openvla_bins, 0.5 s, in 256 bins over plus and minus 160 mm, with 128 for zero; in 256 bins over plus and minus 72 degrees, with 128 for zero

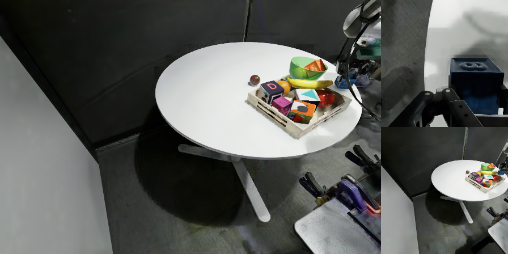R 725 -221 879, 7 70 71, -98 -10 19, 48. Camera 571, -8 -70 -71

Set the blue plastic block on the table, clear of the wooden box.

128 128 129 128 128 128 24
